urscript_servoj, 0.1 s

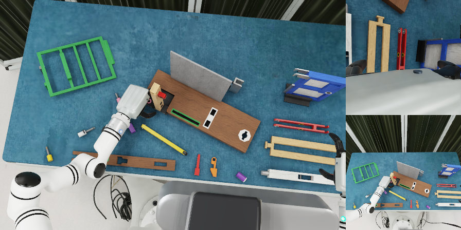R joints 4 -65 2 -92 -88 88 -3, 335 -416 195, 51 30 -81, 84 2 54, 103, tips -7 43 132, -7 162 139, -15 90 84, -33 89 79, -52 94 76. L joints -35 -108 -20 -64 76 46 6, 463 100 46, 12 -62 -78, 96 -12 24, 53, tips -7 57 137, -6 129 144, 6 84 87, 23 85 82, 42 91 79. Camera 202 15 1118, 21 2 -98, 10 -99 0
servoj([0.0627, -1.1285, 0.0365, -1.6130, -1.5431, 1.5345, -0.0602]) # right
rq_move(0) # right
set_thumb([-0.007, 0.043, 0.132]) # right
set_index([-0.007, 0.162, 0.139]) # right
set_middle([-0.015, 0.090, 0.084]) # right
set_ring([-0.033, 0.089, 0.079]) # right
set_little([-0.052, 0.094, 0.076]) # right
servoj([-0.6055, -1.8777, -0.3549, -1.1237, 1.3316, 0.7985, 0.1061]) # left
rq_move(125) # left
set_thumb([-0.007, 0.057, 0.137]) # left
set_index([-0.006, 0.129, 0.144]) # left
set_middle([0.006, 0.084, 0.087]) # left
set_ring([0.023, 0.085, 0.082]) # left
set_little([0.042, 0.091, 0.079]) # left

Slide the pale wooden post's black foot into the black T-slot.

rq_move(2) # right
servoj([-0.6209, -1.8874, -0.3629, -1.0977, 1.3292, 0.7929, 0.0953]) # left
rq_move(106) # left
